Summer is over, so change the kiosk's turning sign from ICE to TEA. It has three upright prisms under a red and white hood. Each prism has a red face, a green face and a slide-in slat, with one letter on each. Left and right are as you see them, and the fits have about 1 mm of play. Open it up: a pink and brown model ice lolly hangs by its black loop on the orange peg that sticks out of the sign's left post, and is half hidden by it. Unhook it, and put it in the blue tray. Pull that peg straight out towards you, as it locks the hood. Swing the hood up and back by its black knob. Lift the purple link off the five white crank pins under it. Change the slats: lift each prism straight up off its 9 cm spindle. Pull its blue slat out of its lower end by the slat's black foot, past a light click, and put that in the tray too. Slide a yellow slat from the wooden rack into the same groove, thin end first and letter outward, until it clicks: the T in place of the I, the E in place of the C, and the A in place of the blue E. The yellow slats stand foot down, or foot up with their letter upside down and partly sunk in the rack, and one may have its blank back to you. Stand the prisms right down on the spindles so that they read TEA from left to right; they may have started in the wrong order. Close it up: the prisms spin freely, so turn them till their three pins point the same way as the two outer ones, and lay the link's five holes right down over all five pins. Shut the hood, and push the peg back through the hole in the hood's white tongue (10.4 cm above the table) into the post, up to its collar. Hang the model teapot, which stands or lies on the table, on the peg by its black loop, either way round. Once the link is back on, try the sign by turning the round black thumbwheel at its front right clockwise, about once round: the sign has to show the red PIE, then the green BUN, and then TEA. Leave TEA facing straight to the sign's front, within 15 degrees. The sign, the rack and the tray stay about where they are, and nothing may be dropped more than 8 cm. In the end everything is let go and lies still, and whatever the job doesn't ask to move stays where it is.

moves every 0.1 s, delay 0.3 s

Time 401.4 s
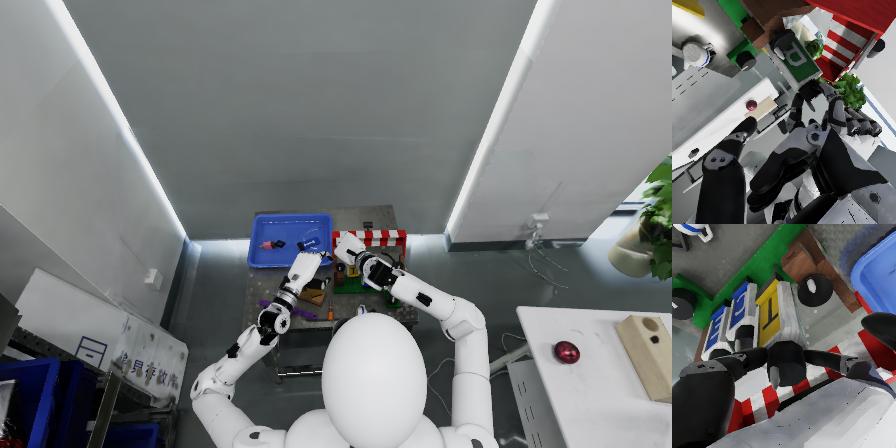C551 R514730401518593532426491566028e584713340 L495724389590539517511440579050e417746307

R500534497497503499490
R499522497497506500490
R499513497498509500490
R498508497499511499490
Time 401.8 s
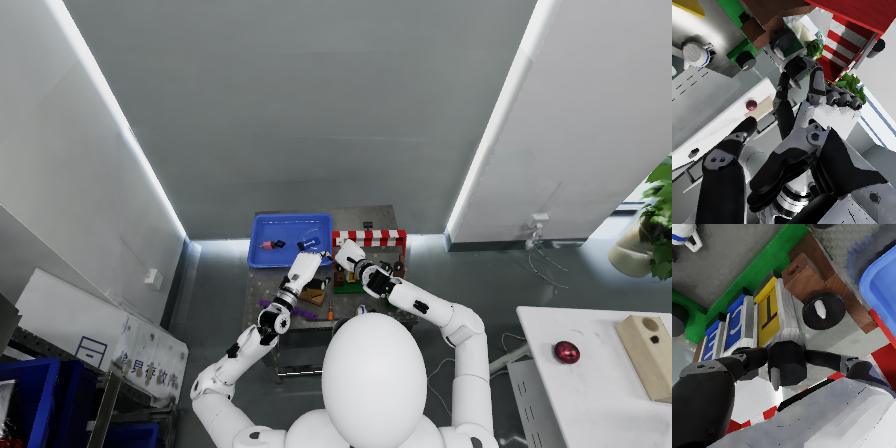C551 R514739402518593533427490568028e585719338 L495724389590539517511440579050e417746307

R498508497498511499490
R498508498498511499490
R498506498499511500490
R497507498499508500490
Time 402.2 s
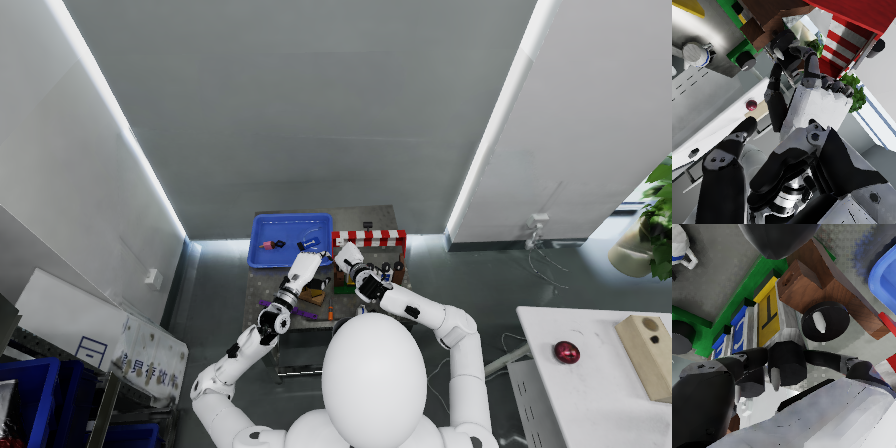C551 R514743402522593529437490577028e581721338 L495724389590539517511440579050e417746307

R497508498499506500490
R498505499499503499524
R498502498499500500524
R498501498499500500520
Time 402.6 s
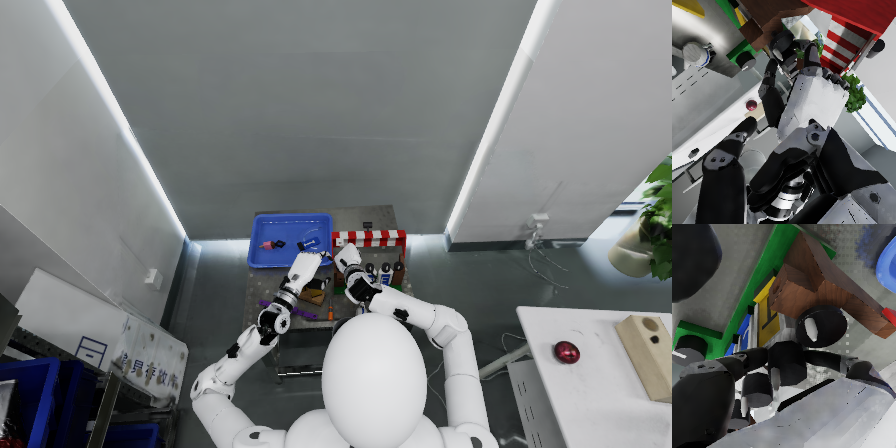C551 R514745402526593525449491585028e576721339 L495724389590539517511440579050e417746307

R500501499500500500505e501495501
Re502495501
hold
hold
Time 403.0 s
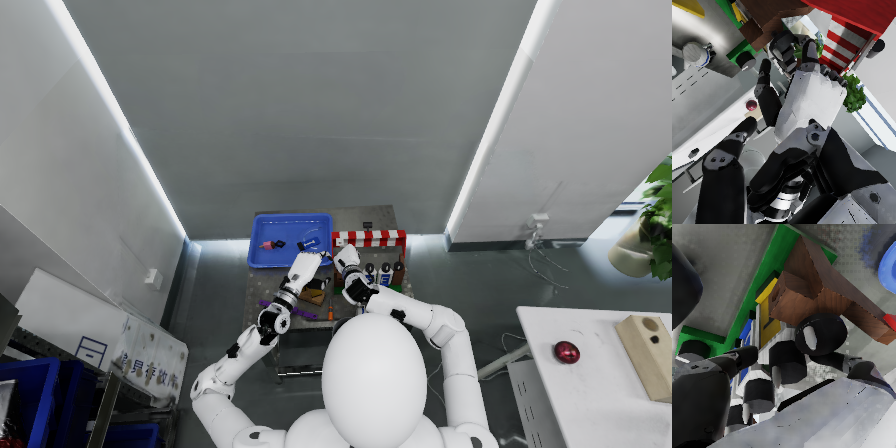C551 R513746401526593524450492586040e575721339 L495724389590539517511440579050e417746307

hold
R500488501
R500475502
R507472501501500501500
R514478498500499502500
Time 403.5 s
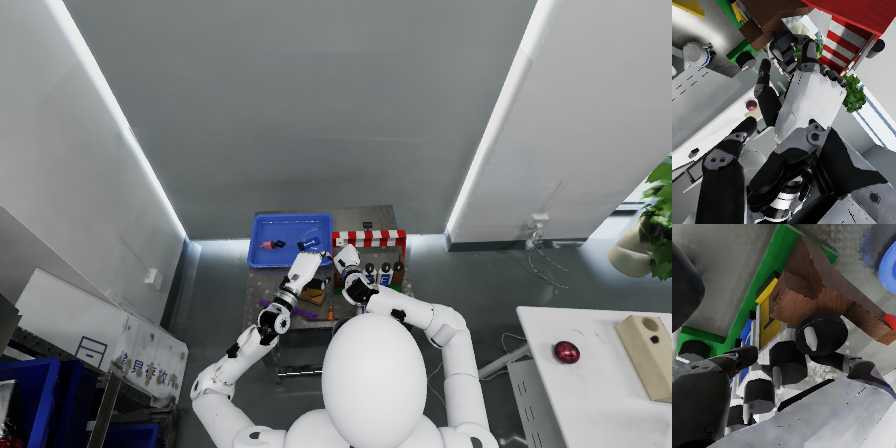C551 R513745401526594524450492586040e575720340 L495724389590539517511440579050e417746307

R526486496497497505500
R533488495496495507500
R530494499495493508500e541496490
R523499502494492508500e534497490
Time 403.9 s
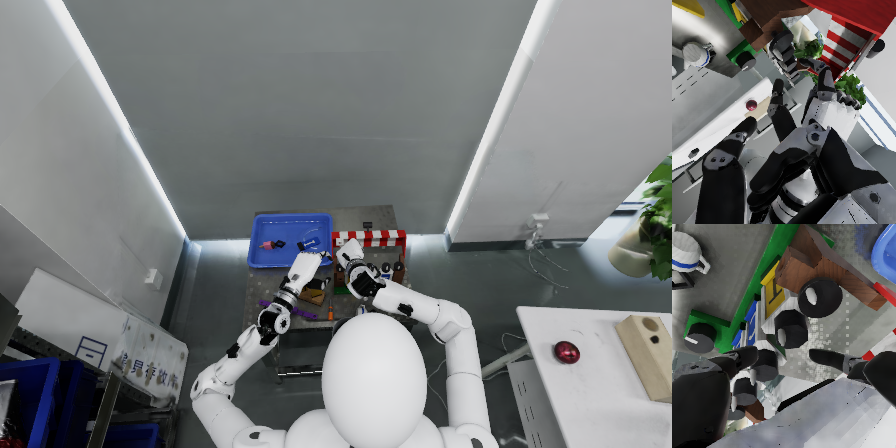C551 R516736400523595523448491585040e579716340 L495724389590539517511440579050e417746307

R522500506494493508500
R520506507494493508500
R514512509494492507500
R508514510495491507500
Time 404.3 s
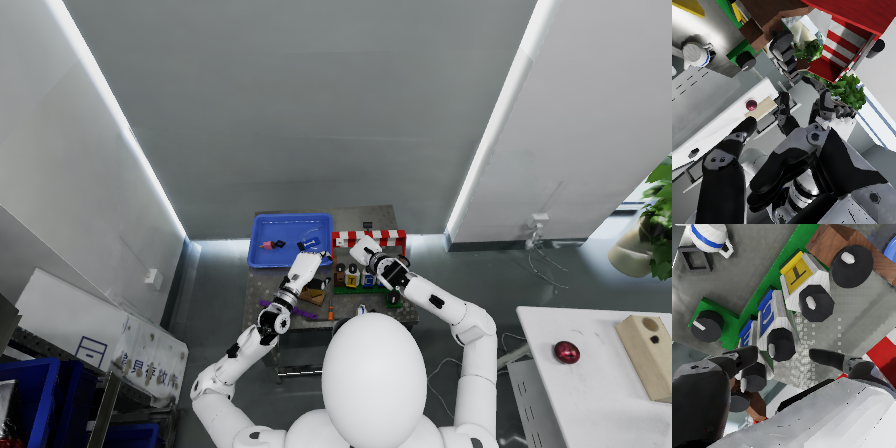C551 R525733399508598517439491579040e592715337 L495724389590539517511440579050e417746307

R504510507497495504500
R504505503
hold
hold
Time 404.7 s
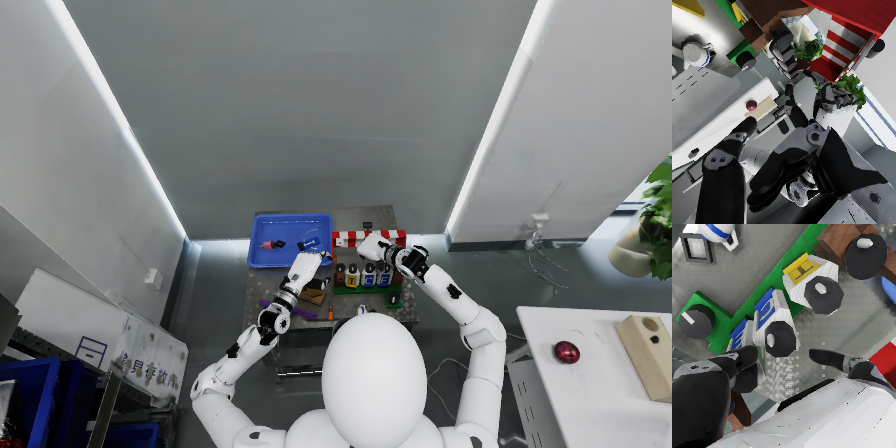C551 R528736402497599511430490571040e597717334 L495724389590539517511440579050e417746307

hold
R500508500500501501500
R500516500500503502500
R500522499
R500522498
R500513499499500500493
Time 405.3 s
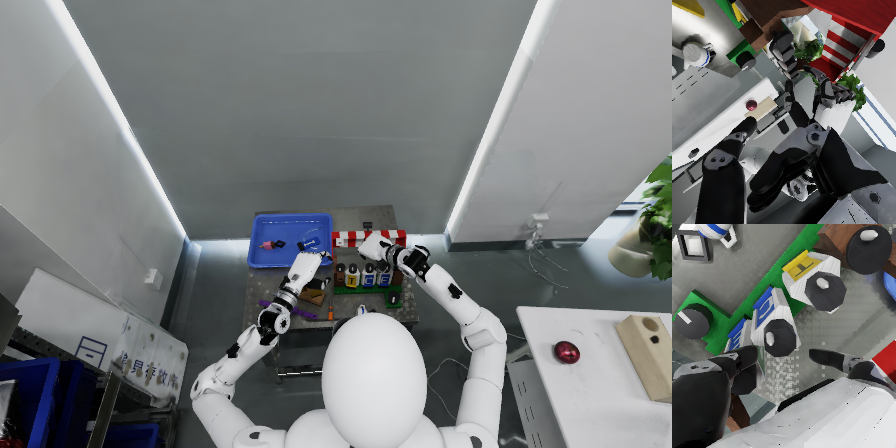C551 R529738403496599511431489572040e598719334 L495724389590539517511440579050e417746307

R501506499499500500493
R500501500500500500461
R500501500500500500463
R500501500500500500478
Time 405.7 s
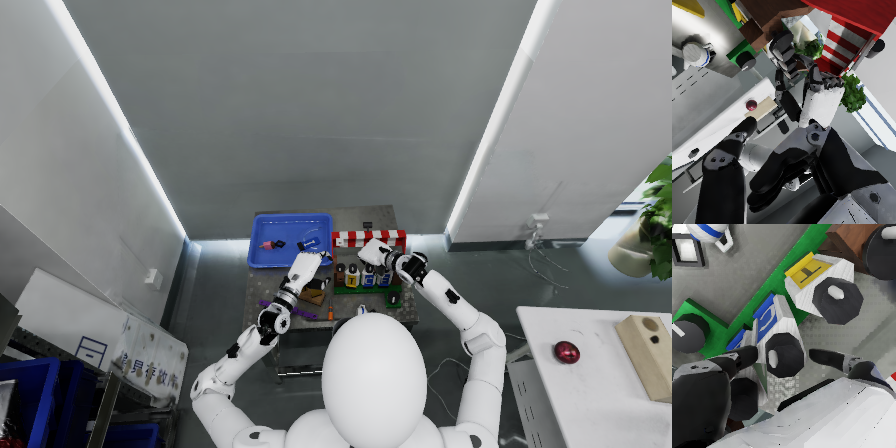C551 R529744403495599510432489573040e598722332 L495724389590539517511440579050e417746307

R500501500500500500478
R500500500500500500478
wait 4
R500488501 L516502494502501499500
R500476503501500501490 L532505488503503498500
R500467503 L551506483507505496500
R499465503 L559503483510504495500
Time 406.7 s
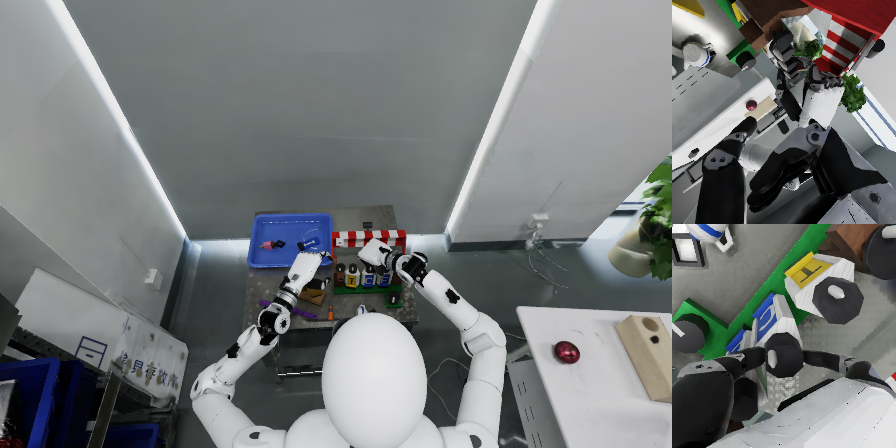C551 R529744403495599510432489573028e598722332 L496723389590539518511439579050e418747307

R499462503 L551502484509503496500
R499461503 L537499490508501497500e532519497
R498462501 L517500496504500498500e521514495
R498464500 L508502497
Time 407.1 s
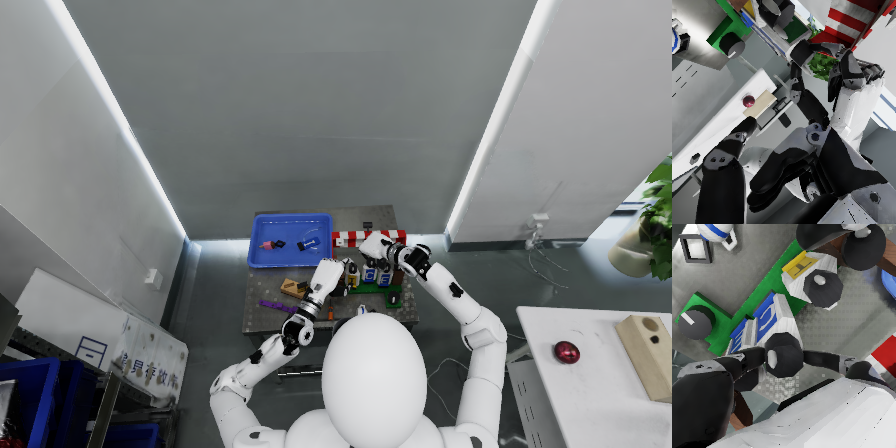C551 R529734403495599509432490573028e598716334 L515724384593533518511430570050e428753308

R501471499501500502490
R504478498500501504490
R510482495497505511490
R515481493495509518490
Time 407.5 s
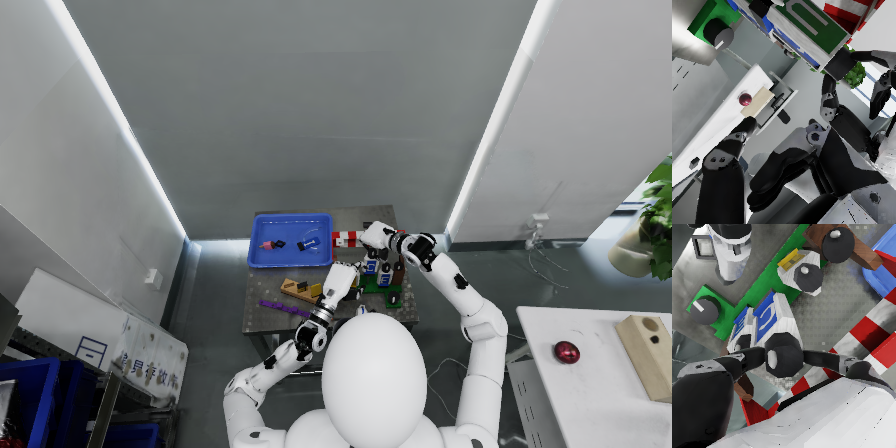C551 R529721403494599510433488573028e596710336 L522724382594530519510426567050e436757308

R521488491493512523490 Le505505496
R523495490492513526490 Le506505496
R527508489490514527490e523540475
R529518488490514527490e521547469
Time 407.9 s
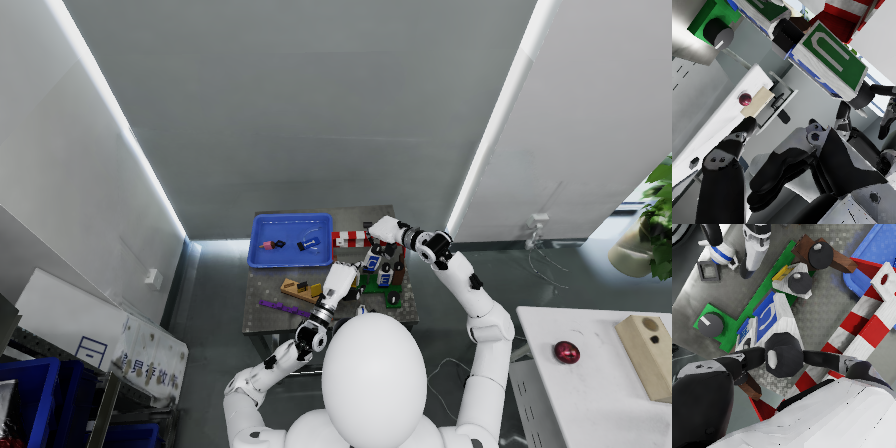C551 R533712401475597506442480579028e600711334 L522724382594530519510426566050e436757308

R531530486489514528490
R534536485488514529490
R533539484488514529490
R529540483488514529490
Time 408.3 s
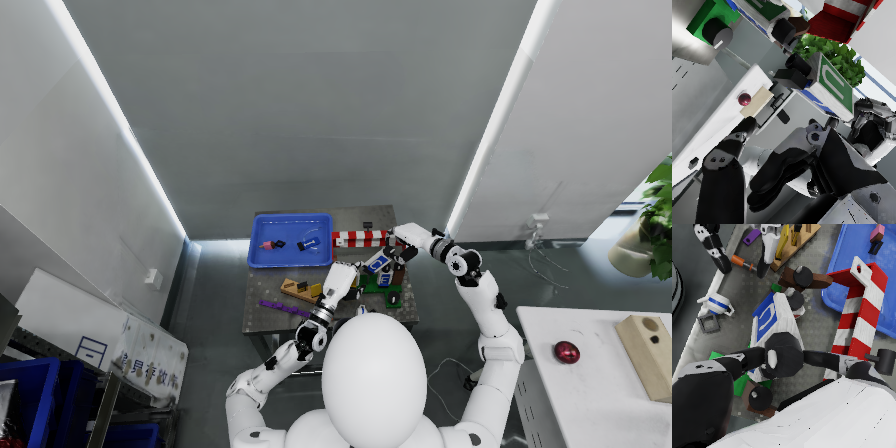C551 R543711397439579505469470590028e609725324 L522724382594529519509426567050e437758307

R517536482488512529490
R507532482489511529490 Le505504496
R494525483490511529490 Le505504496
R485522484490512530490
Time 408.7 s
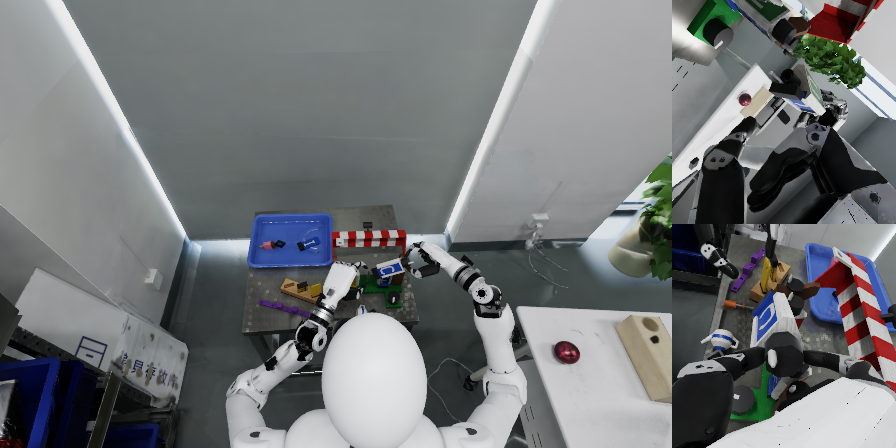C551 R556720392413548512500476597028e611746306 L522724382594530519510426567050e437759307

R483517488492510525490
R486514492493509519490
R493506496496505510490
R497501498499501504490
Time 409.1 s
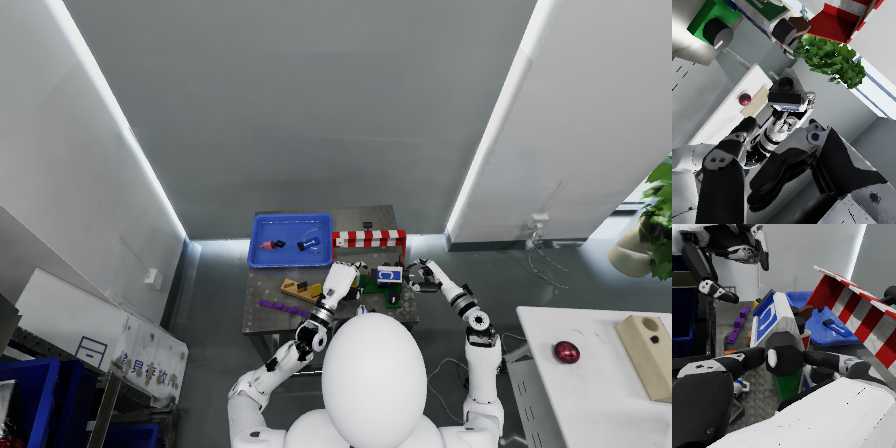C551 R555728386404514524523493597028e599763292 L522724382594529519510426567050e438759306

hold
hold
hold
L503504505500501501500
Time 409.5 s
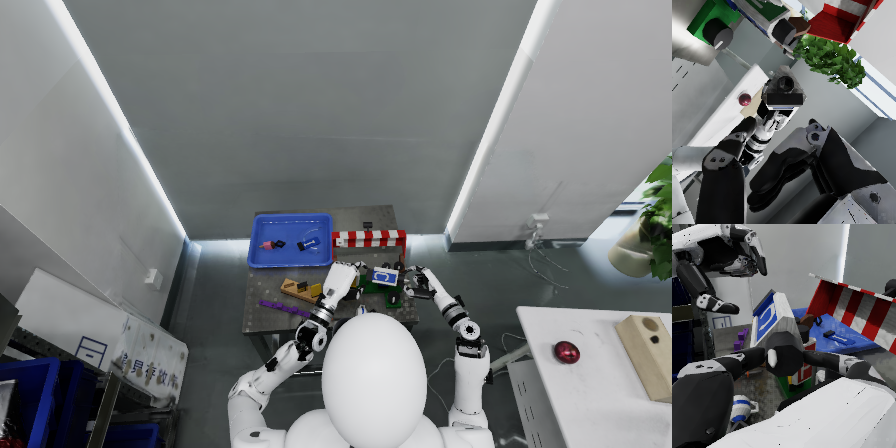C551 R552731385404503529529501596028e590768287 L522724382594530519510426567050e439759306

L507508511
L509509512
L511509509
L508506504500501500492
L504502501501501500492
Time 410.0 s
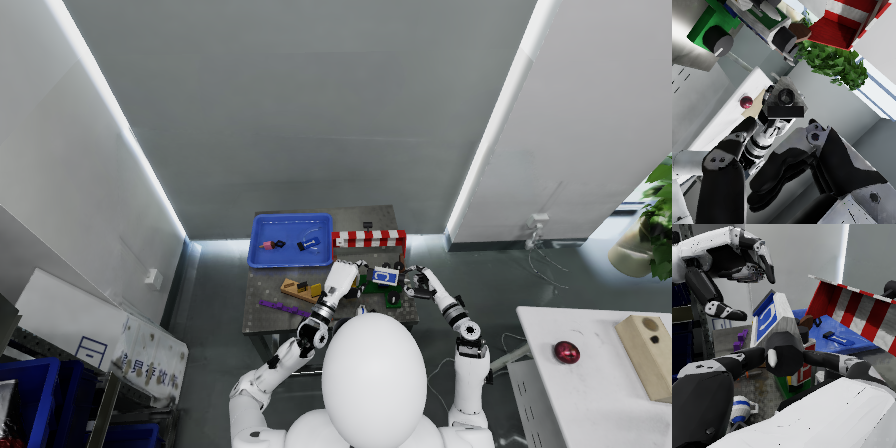C551 R552730385404503529529501596028e590768287 L523727385593530519511426567050e440760307

L501499500501501500460
L500500500500500500460
L500500499500500500471
L500500499500500500471
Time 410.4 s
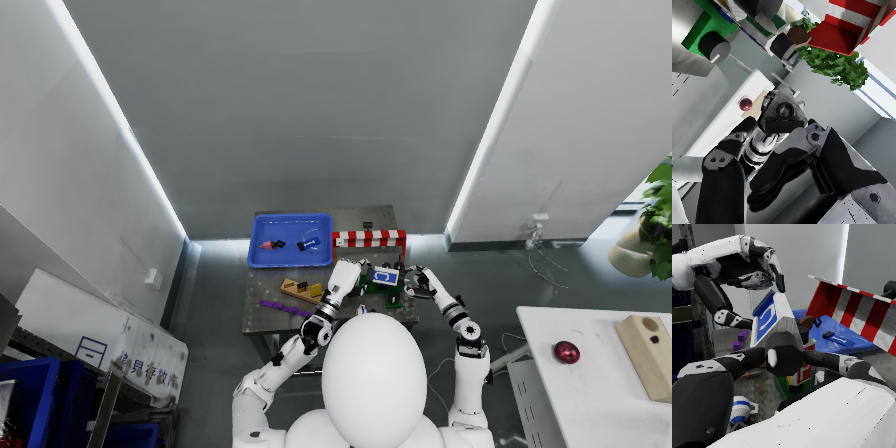C551 R552730385404503529529501596028e590768287 L525728387594530518511426566042e441760307

L501500500500500500471
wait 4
L490500503
L479500506500499500490
L465500509
L458500511500498501490
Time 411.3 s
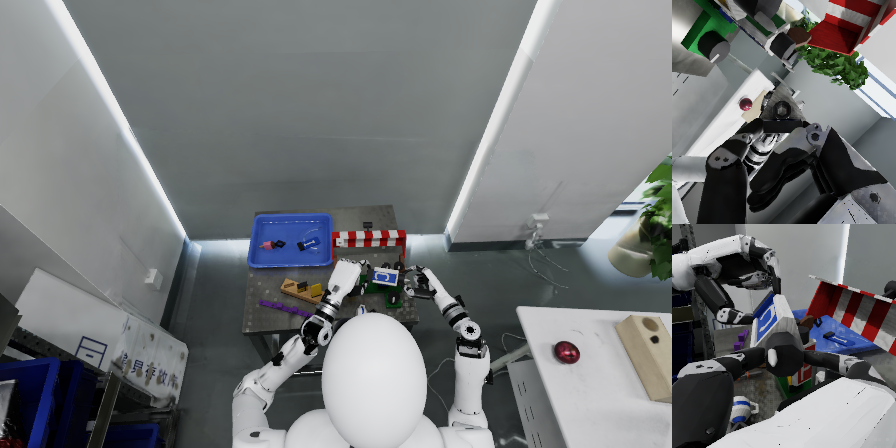C551 R552730385404503529529501596028e590768287 L525728387594530518511426566035e440760307

L456499511
L456498510
L459496511499498501490
L462495512498497503490
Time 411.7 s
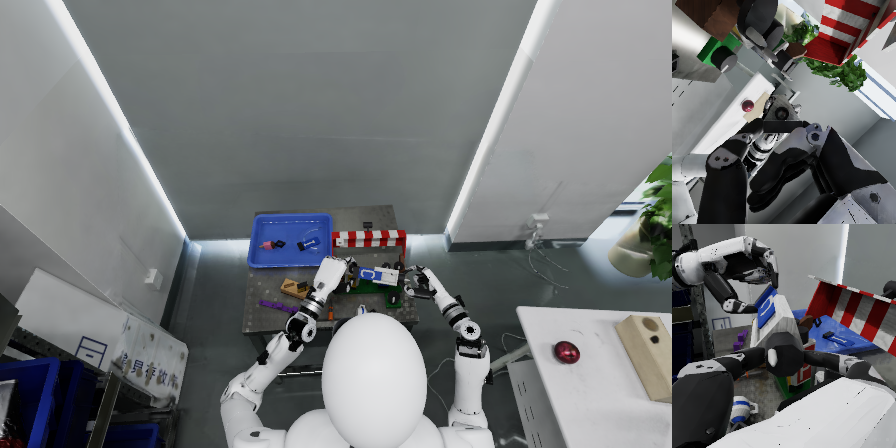C551 R552730385404503529529501596028e589768287 L513728390593531519511426566035e433758304

L457496517494495507490
L449498523490493509490
R499497500499496498490 L443504531487491511490
R498494500499492496490 L442511534484490513490
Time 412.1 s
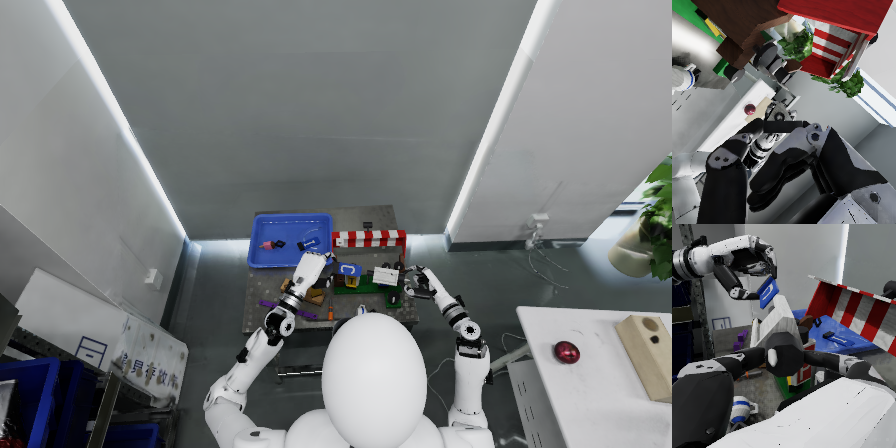C551 R552730385404503529529501596028e590768288 L497728394592535519512429569035e423754302

R494490499498485494490 L446515540483490514490
R490487496497479493490 L451517544483490514490
R493485496499482493490 L456516547483490514490
R495487497500486494490 L458513548483490514490
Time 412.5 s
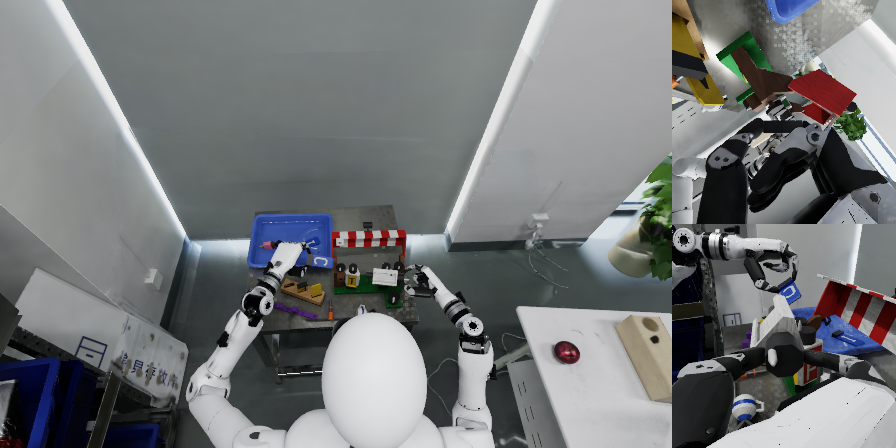C551 R551729384402506520520503598028e594765291 L475733405582554520513449585035e415742308

R497493498500492497490 L465516541484492513490
R501496501 L469520533486493512490
L472528524487493511490
L473532519488493510490
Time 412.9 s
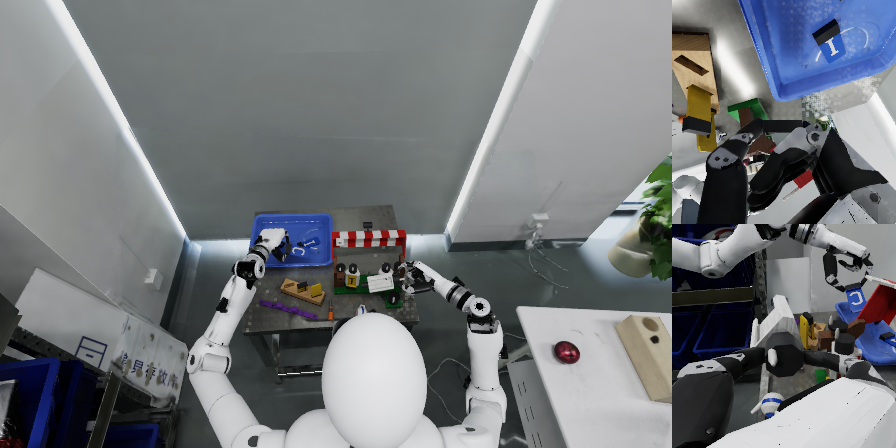C551 R547725382401513496497505600028e602757300 L456743423566574513508476597035e418728322

L482530512491496507490
L490524507495498505490
L497520504498500502490
L500519502
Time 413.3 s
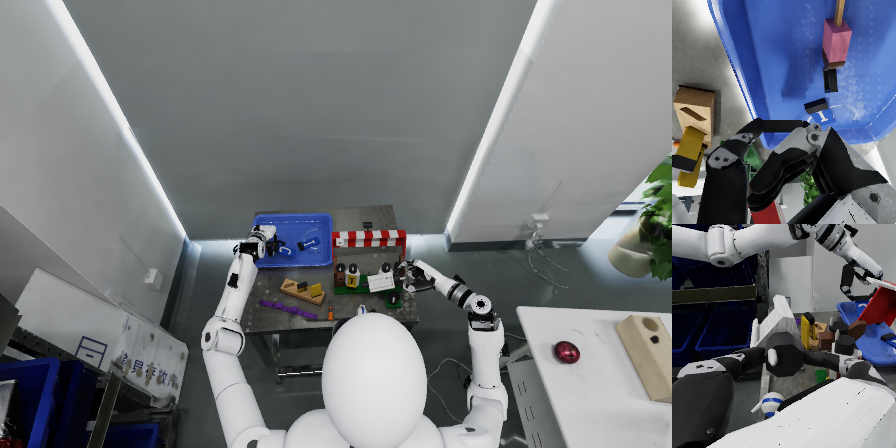C551 R547725382401514495496505600028e603756301 L443756432554584504501495600035e428719331

L501511501500500500524
L502505500500500500524
L502500500501500500519
L501500500500500500506
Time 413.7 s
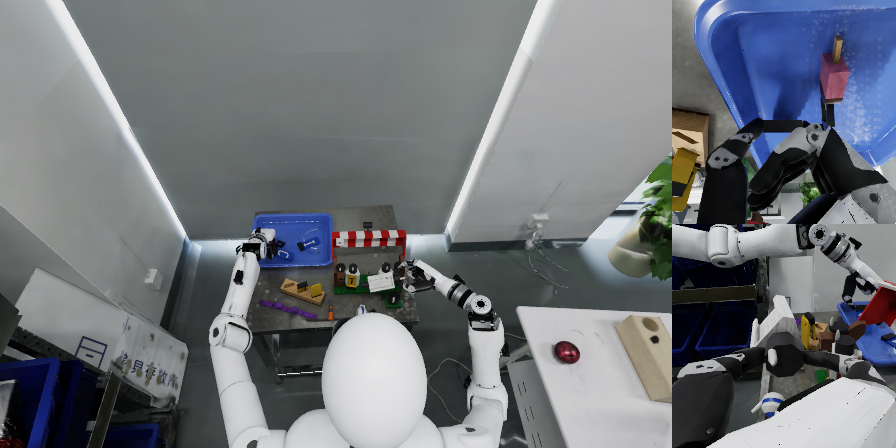C551 R547725382401514495496505600028e603756301 L441763433551586502500498600035e432719333

hold
hold
hold
hold
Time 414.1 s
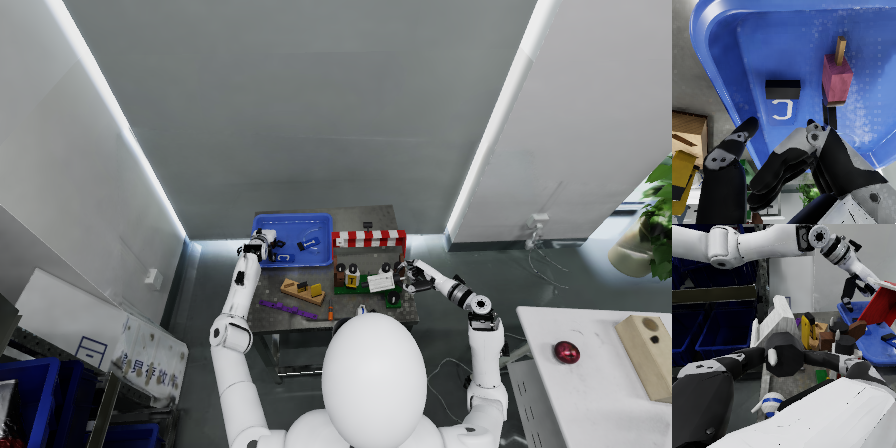C551 R547725382401514495496505600028e603756301 L441764433551586502500498600047e432720333

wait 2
L500490500
L500479501501501500500
L503478498503503501500
L504484493502505502500
L510489481502513504500
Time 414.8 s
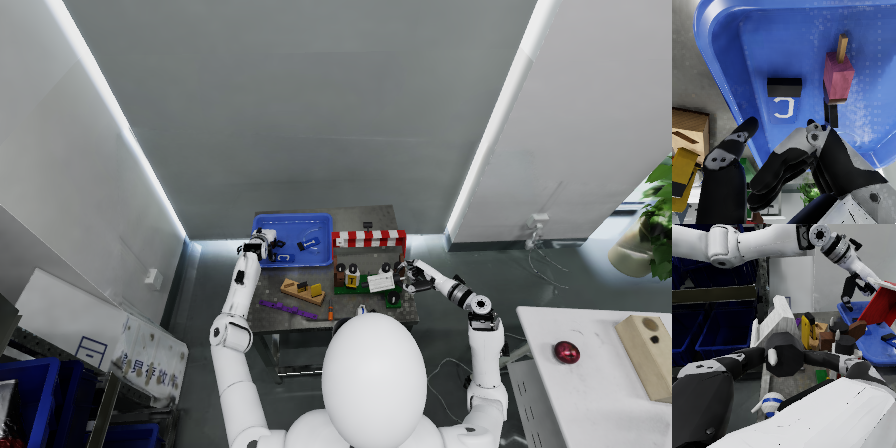C551 R547725382401514495496505600028e603756301 L442762433551586501501498600047e431719333

L517489473504519505500
L521492463505526507500
L525493457505530509500
L527488456505531509500
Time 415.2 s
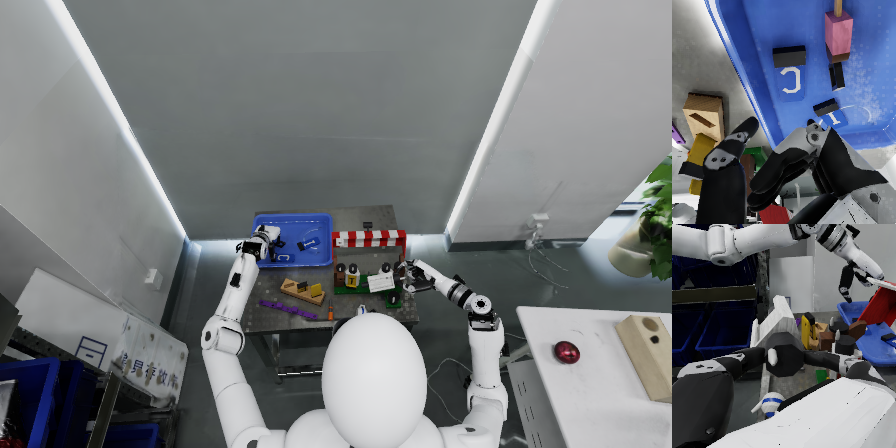C551 R547725382401514495496505600028e603756301 L447754429547588498515494599047e425719330

L531483457505532509500
L529484461505529508500
L526486464505527507500
L519495468504525507500
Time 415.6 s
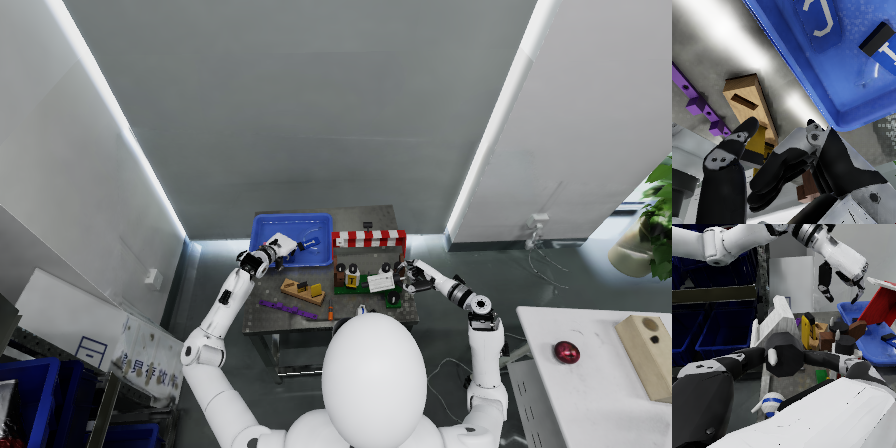C551 R547725382401514495496505600028e603756301 L460749412532594487557492582047e415721322

L513502471504523507500
L508509474504520506500
L506513476503518504500
L501510487501510502500
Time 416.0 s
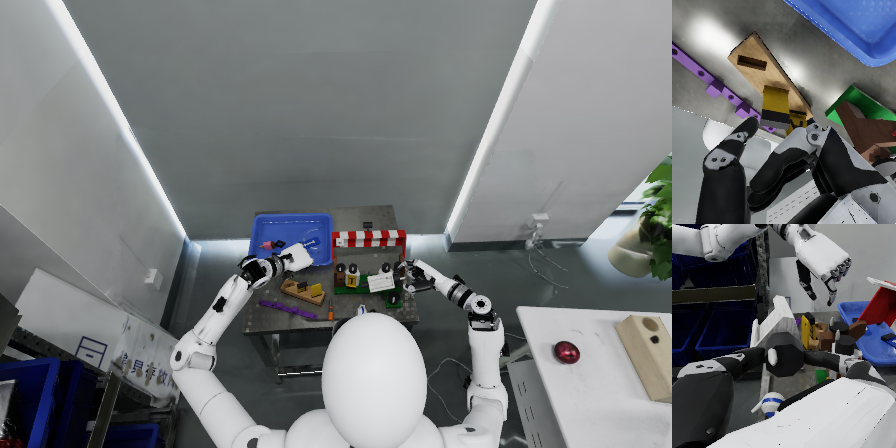C551 R547725382401514495496505600028e603756301 L470745398516597484585495553047e410719319

L498504496
hold
hold
hold
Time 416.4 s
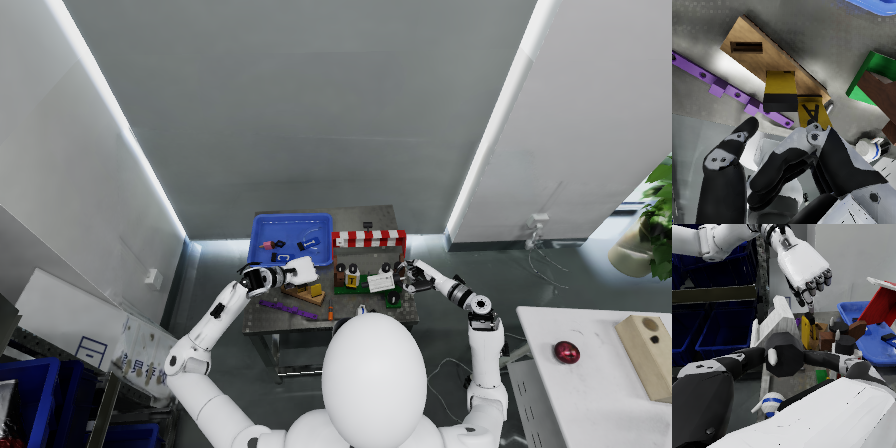C551 R547725382401514495496505600028e603756301 L473748391508599485594498534047e407719316

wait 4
L499508501
L498515502501500501500
L497518504
L498517504
L500510503500500500494e498494500
